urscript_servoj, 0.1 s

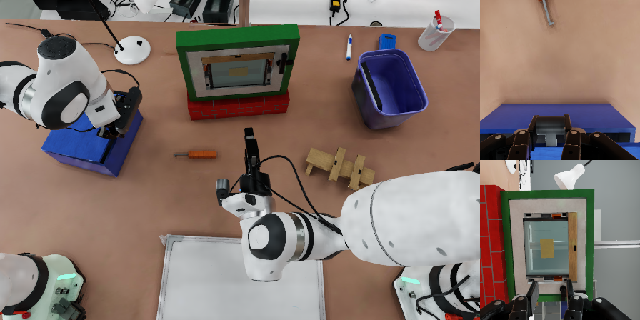R joints 72 24 7 -129 -106 96 63, 354 -21 233, 99 11 0, 0 0 100, 38. L joints -22 -1 0 -147 3 147 79, 419 357 129, 0 0 -100, -97 24 0, 33. Camera 0 2 927, 38 0 -93, 1 -100 1
servoj([1.2528, 0.4131, 0.1305, -2.2585, -1.8571, 1.6712, 1.1038]) # right
rq_move(147) # right
servoj([-0.3887, -0.0133, -0.0085, -2.5595, 0.0550, 2.5688, 1.3729]) # left
rq_move(160) # left

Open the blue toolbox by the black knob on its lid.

rq_move(145) # right
servoj([-0.3789, -0.1678, 0.0233, -2.5166, 0.0382, 2.3712, 1.4341]) # left
rq_move(255) # left
